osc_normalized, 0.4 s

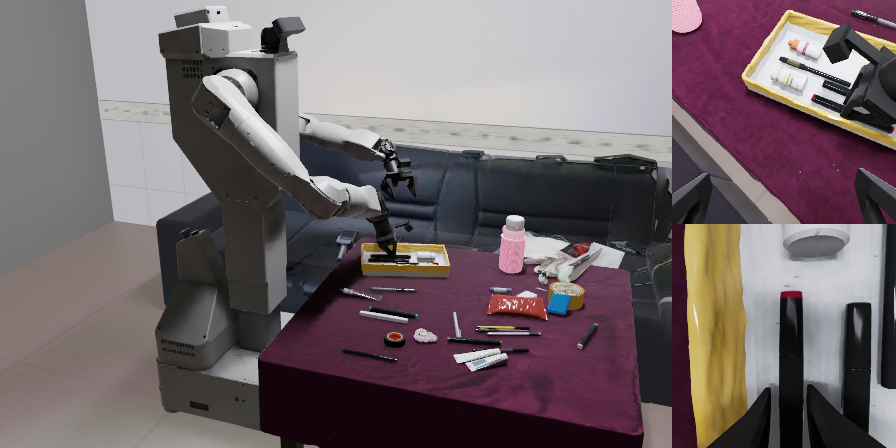R 451 183 23, 31 19 -93, 25 -96 -11, 22. L 448 358 190, 50 -57 -65, -75 -66 0, 89. Base. Head 0 60. Camera 920 -1810 880, -31 89 -34, 95 32 0

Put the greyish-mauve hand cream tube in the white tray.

[-0.102, -0.060, -0.009, -0.043, 0.051, 0.008, 0.48, 0.000, 0.000, 0.000, 0.000, 0.000, 0.000, -0.98, 0.000, 0.000, 0.000, 0.000, 0.000]
